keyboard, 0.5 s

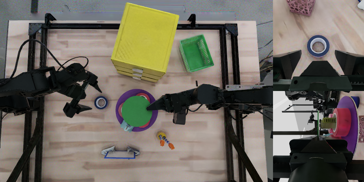R 55 536 -18, -97 0 -25, 0 100 0, 4. L -171 647 14, 53 79 -31, -50 -1 -86, 79. Camera 699, 2 100 8, 100 -2 0

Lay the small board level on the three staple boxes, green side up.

R> f4 z12
